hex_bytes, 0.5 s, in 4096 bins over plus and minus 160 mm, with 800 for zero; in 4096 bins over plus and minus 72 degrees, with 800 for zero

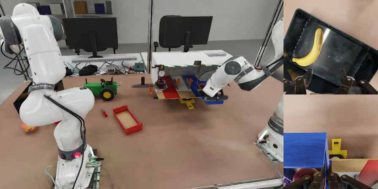R 396 559 903, -4 78 63, -99 3 -10, 4. L -729 534 1053, -1 100 1, 62 1 -78, 59. Camera 723, 0 53 85, 100 -1 0

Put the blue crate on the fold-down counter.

7FC7FD8048047FE800FF78008008008008008004B1
